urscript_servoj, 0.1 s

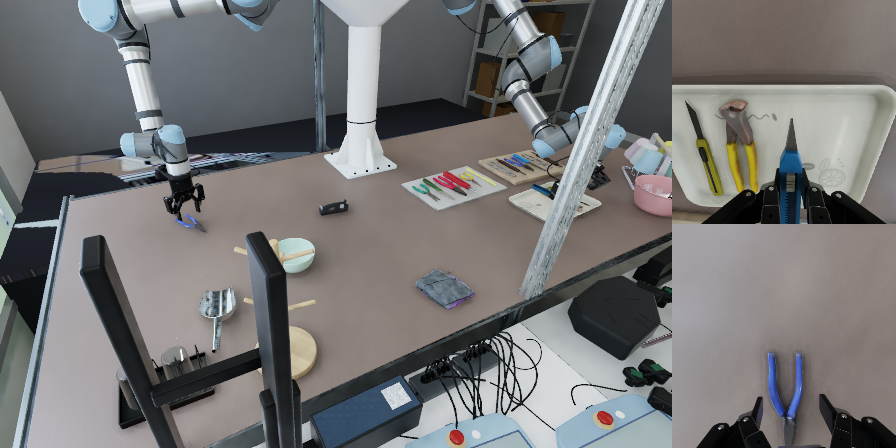R joints 33 -133 89 -8 111 -138, 164 -813 35, 1 0 -100, -40 92 0, 73. L joints -64 -139 -41 -91 -140 -21, 687 469 54, -34 -2 -94, 4 -100 0, 26. Camera 1445 -870 789, -74 38 -56, 45 89 0
servoj([0.5684, -2.3162, 1.5529, -0.1424, 1.9303, -2.4017]) # right
rq_move(43) # right
servoj([-1.1133, -2.4230, -0.7132, -1.5816, -2.4390, -0.3701]) # left
rq_move(181) # left

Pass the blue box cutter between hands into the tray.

servoj([0.5666, -2.3194, 1.5333, -0.1204, 1.9298, -2.3984]) # right
rq_move(42) # right
rq_move(254) # left
